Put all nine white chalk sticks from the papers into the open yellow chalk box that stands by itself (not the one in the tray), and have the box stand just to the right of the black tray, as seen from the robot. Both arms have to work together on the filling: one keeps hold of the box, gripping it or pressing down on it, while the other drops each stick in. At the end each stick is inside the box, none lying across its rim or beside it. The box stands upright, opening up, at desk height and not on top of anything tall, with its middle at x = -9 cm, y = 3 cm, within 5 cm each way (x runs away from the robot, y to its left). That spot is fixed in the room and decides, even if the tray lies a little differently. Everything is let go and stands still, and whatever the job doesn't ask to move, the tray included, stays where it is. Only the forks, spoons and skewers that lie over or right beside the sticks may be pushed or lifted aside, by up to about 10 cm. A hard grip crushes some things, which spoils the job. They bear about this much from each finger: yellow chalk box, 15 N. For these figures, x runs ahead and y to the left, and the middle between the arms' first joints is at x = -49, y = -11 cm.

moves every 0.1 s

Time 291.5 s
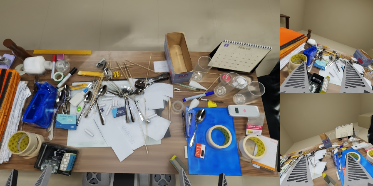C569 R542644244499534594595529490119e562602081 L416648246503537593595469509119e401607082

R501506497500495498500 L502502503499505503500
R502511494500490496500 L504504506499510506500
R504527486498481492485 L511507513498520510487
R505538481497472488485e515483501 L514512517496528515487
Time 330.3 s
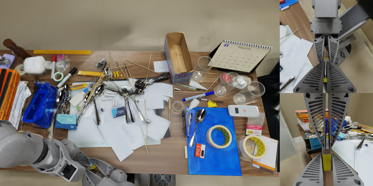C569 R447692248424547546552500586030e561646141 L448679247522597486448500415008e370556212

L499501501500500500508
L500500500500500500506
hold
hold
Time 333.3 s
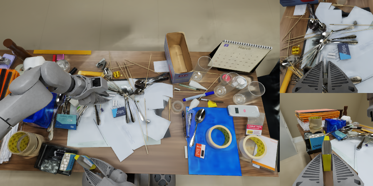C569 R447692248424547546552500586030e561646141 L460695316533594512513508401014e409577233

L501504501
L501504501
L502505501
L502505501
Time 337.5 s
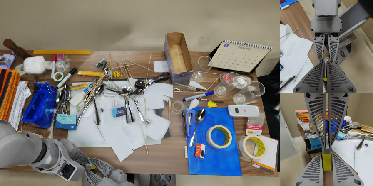C569 R447692248424547546552500586030e561646141 L447679248522597487448500414007e369559211

hold
L501500499499500499508
L501500499499500499508
L500500499500500500505
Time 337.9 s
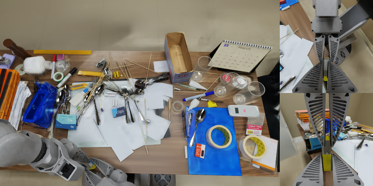C569 R447692248424547546552500586030e561646141 L448678248522597487448500414013e369558211

hold
hold
hold
L502498510
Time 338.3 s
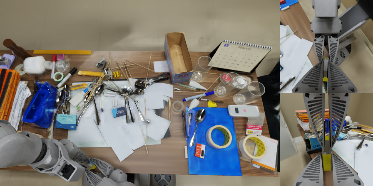C569 R447692248424547546552500586030e561646141 L448678248522597487448500414013e369558212

L505496519
L509496528500487500500
L511498533499475500500
L509502534499461500500
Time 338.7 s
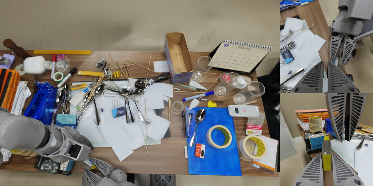C569 R447692248424547546552500586030e561646141 L452676261526596493473501404013e373559215

L508505531500452500500
L503509525499450502500
L502513522497450502500
L501517520496449502500
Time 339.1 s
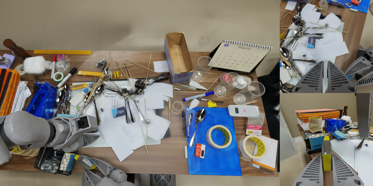C569 R447692248424547546552500586030e561646141 L456676275526596512537502407013e376567218

L503519520496444501500e522530517
L505512530497434501500e526515519
L504507540497421502500e533504522
L497507545495409503500e549476529
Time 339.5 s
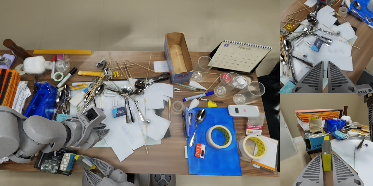C569 R447692248424547546552500586030e561646141 L466680281527594522568498427013e382571223

L485508548492398505500e571452535
L475510567491412508500e587457537
L466512588492429512500e602472534
L468517585495451512500e599490526
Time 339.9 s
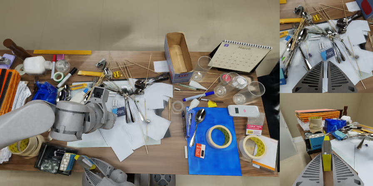C569 R447692248424547546552500586030e561646141 L467686298508597525599496486013e401564231

L488515571500475507500e587506516
L503514541502491503500e556511506
L509514512
L508510499
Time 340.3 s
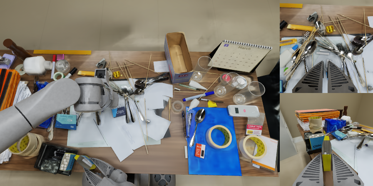C569 R447692248424547546552500586030e561646141 L465691313499596527600501502013e422566234

L503504498
L502502499
hold
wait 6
L500502501
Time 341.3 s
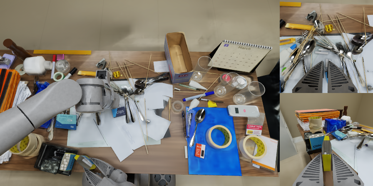C569 R447692248424547546552500586030e561646141 L466692313499596526600500502013e423567234

L500504501
L500505501
L500505501
L500505501
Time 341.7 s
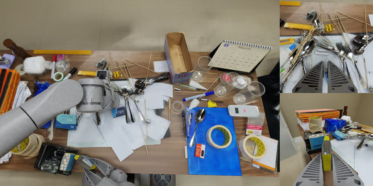C569 R447692248424547546552500586030e561646141 L466694313499596526600500502013e424568234

L500504501
L500504501
L500505501
L501505501
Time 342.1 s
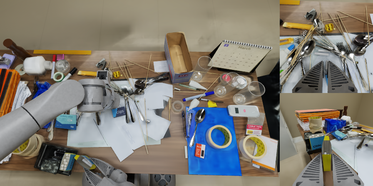C569 R447692248424547546552500586030e561646141 L466696314499596526600500502013e425570234

L501505501
L500505501
L500506500
L500504500
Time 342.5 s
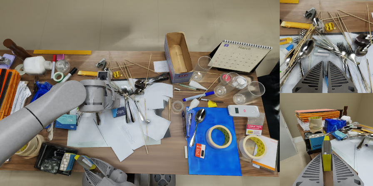C569 R447692248424547546552500586030e561646141 L466698314499596526600500502013e427571234

L500502500e507499499
L500501501e507499499
L500500500
L500500500
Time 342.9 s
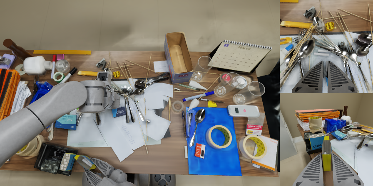C569 R447692248424547546552500586030e561646141 L465698314499596526600501501013e428571234

hold
hold
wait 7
L500501500
L499501500
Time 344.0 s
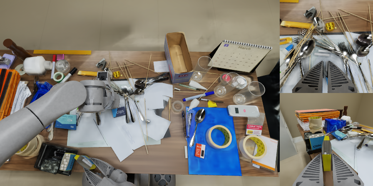C569 R447692248424547546552500586030e561646141 L465698314499596526600500502013e428571234

L497501500
L496501500
L495500500
L494500500
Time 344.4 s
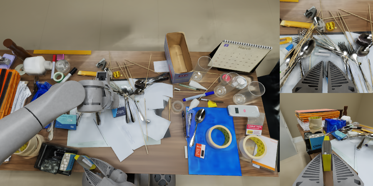C569 R447692248424547546552500586030e561646141 L465698314500597526600500502013e427571234

L493499500
L493499501
L493499501
L495499502
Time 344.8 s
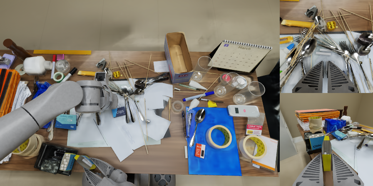C569 R447692248424547546552500586030e561646141 L464698314500597526600499501013e426570234

L496499502
L496500502
L496500502
L497500502
L500500500
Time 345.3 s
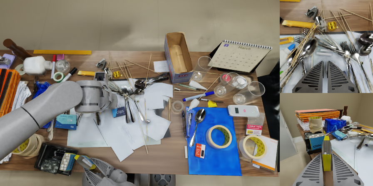C569 R447692248424547546552500586030e561646141 L463698314500597526600500501013e426570234

L500500500
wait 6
L500499500
L500497500
L502497500500502500500
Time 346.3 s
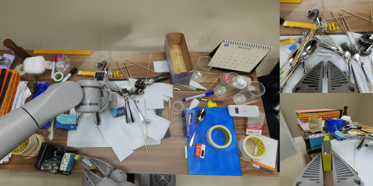C569 R447692248424547546552500586030e561646141 L463698314499596526600501501013e426570234

L504499500499504499500
L505500501499504499500
L504501500
L504504498
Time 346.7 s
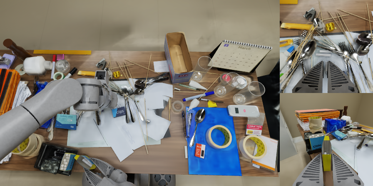C569 R447692248424547546552500586030e561646141 L464698315501597526600500498013e427570234

L503506499
L502506499
L502505499
L502504499
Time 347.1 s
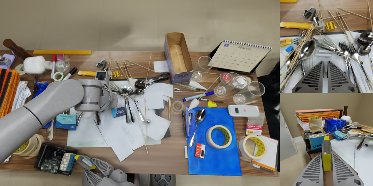C569 R447692248424547546552500586030e561646141 L464699315501597526600500498013e428571234

L503503499
L502502499
L502501499
L502501498
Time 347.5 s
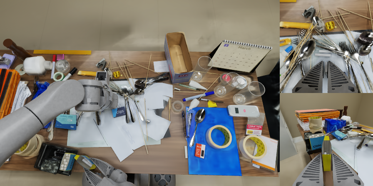C569 R447692248424547546552500586030e561646141 L464700315501597526600500497013e429572233

L502501498
hold
hold
hold
L500500500500501500492
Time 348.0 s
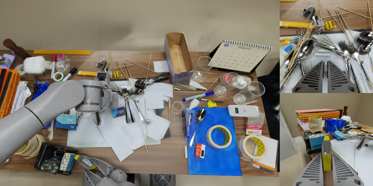C569 R447692248424547546552500586030e561646141 L464700314501597526600500497010e429572234

L501500500500501500492
hold
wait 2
L500491498
L500482495
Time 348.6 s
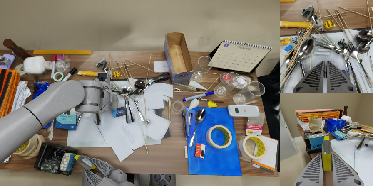C569 R447692248424547546552500586030e561646141 L464698313501597525600500496007e426569234

L498470489501505499500
L497464483501510499500
L490467472501525500500
L486473461501539500500
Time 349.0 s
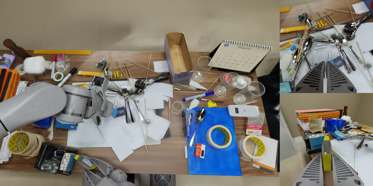C569 R447692248424547546552500586030e561646141 L463687303508597525595500468007e411558232

L485476452499544500500
L486477453499543500500e449482481
L491485471500525499500e466494487
L488489466499526499500
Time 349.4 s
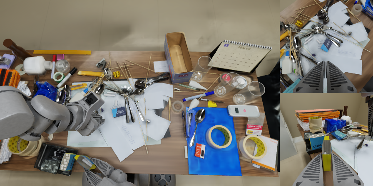C569 R447692248424547546552500586030e561646141 L458681287520597517566500425007e394550227

L489485460500536500500
L492485469499526500500
L495483470500526499500
L496488480501520499500e483495488
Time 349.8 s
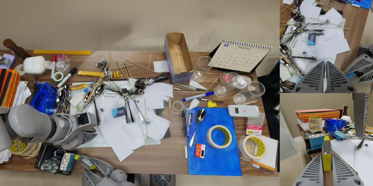C569 R447692248424547546552500586030e561646141 L454676274524597508530500405007e385545221

L497484471500526499500e480493484
L490488458500539500500
L491488450499545499500
L494491459500540498500
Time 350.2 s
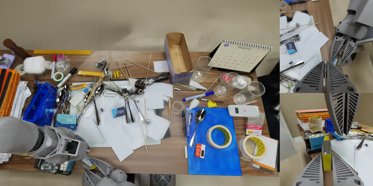C569 R447692248424547546552500586030e561646141 L448673257523597493476499403007e378542215

L496497466500535498500e487504491
L498506476500523498500e491509496
L499514482499512499500
L499515491499505500500
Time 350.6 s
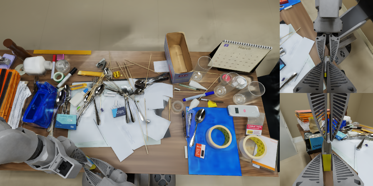C569 R447692248424547546552500586030e561646141 L447676249522597486449499414007e376544213

L501514496
L501509500
L501503500
hold
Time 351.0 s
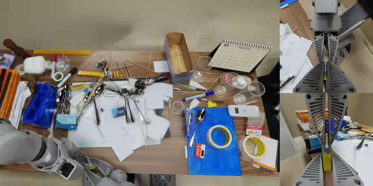C569 R447692248424547546552500586030e561646141 L447679248522597486448499414007e376546215

hold
L501500501501500499513
L501500501501500499513
L500500500500500500508
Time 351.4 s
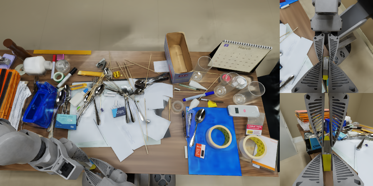C569 R447692248424547546552500586030e561646141 L447679248522597486448500414018e376546214

hold
hold
hold
L503497510
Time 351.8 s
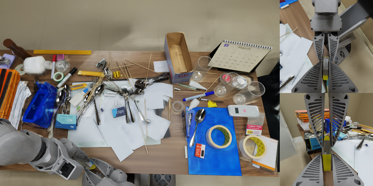C569 R447692248424547546552500586030e561646141 L447679249522597487448500414018e377546215

L507495518
L511497526500487500500
L513500531499475500500
L510504532500461500500
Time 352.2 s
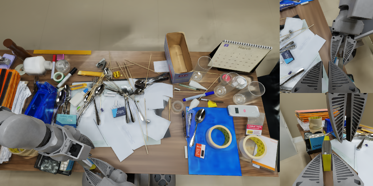C569 R447692248424547546552500586030e561646141 L452677261526596493473501404018e380547218

L509507529500452500500e496519503
L504509525499449501500e496529506
L501516520497449501500
L500517520497448501500
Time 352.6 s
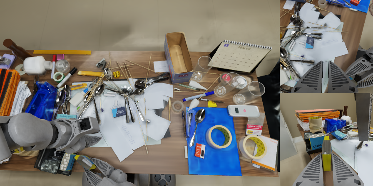C569 R447692248424547546552500586030e561646141 L458678274526596513538502408018e380555220

L503516523497444501500
L505513528497436501500e523522518
L506511534497428501500e530519521
L503510538496420502500e539519523
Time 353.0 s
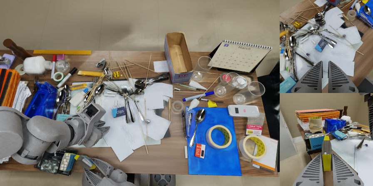C569 R447692248424547546552500586030e561646141 L465679285522594526580498440018e387560225

L495514537494414503500e558500528
L496521545492435504500e574499529
L502519560494459506500e587503527
L514515558500486503500e575510517
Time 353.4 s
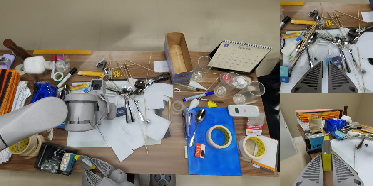C569 R447692248424547546552500586030e561646141 L466686304500596528600499501018e408562233

L518523538
L511522517
L506518504
L503511499
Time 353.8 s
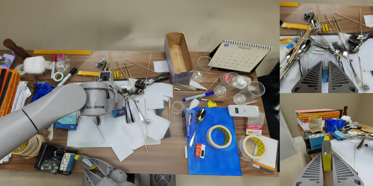C569 R447692248424547546552500586030e561646141 L469693312500596528600499502018e422568234

L501505498
L501502499
hold
hold
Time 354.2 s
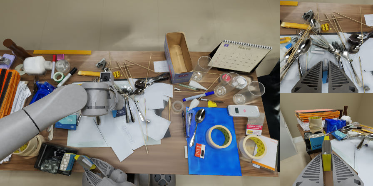C569 R447692248424547546552500586030e561646141 L470693312500596528600499501018e423568234

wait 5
L500502500
L500504501
L500505501500499500500
L500505501
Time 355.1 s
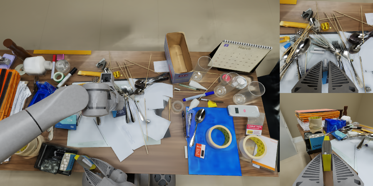C569 R447692248424547546552500586030e561646141 L470695312500596527600499501018e424569234

L500505502
L500504502e508500500
L500504501e508500500
L503500503
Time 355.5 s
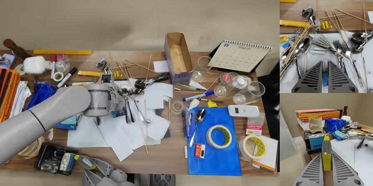C569 R447692248424547546552500586030e561646141 L469697313500596528600500501018e426570234

L502502502
L501504501
L501504500
L501504501
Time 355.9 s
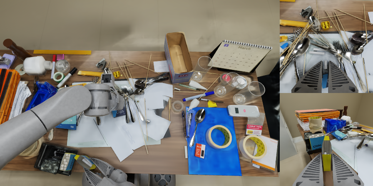C569 R447692248424547546552500586030e561646141 L470699313500596528600499502018e428571234

L501504501
L500503500
L500502500
hold
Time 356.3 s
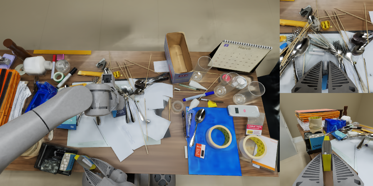C569 R447692248424547546552500586030e561646141 L470700313500596528600499502018e429572234

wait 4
L500501500
hold
L500501500500499500488
L500501500500499500487
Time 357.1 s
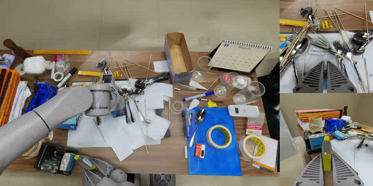C569 R447692248424547546552500586030e561646141 L470700313500596528600499502008e429572233

hold
hold
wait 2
L500491497
L500481495
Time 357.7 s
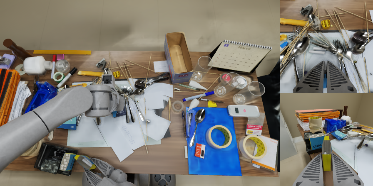C569 R447692248424547546552500586030e561646141 L470699312499596527600500502007e426570234

L499470489500506500500
L496464482500512500500
L488467470501527500500
L481474461501541500500
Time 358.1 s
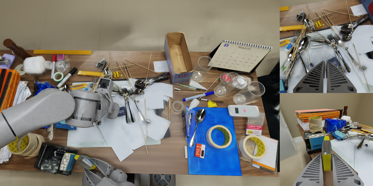C569 R447692248424547546552500586030e561646141 L468687302508596527596500472007e412559232

L480476454499545500500
L480476453499545501500
L482479455500542500500e453486480
L487486470499525500500e467495485
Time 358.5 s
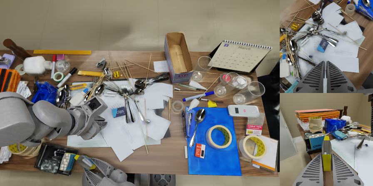C569 R447692248424547546552500586030e561646141 L460679284521596517561501420007e393549226

L487489470498524500500
L491492476499521500500
L490487472500525500500
L492489478500521500500
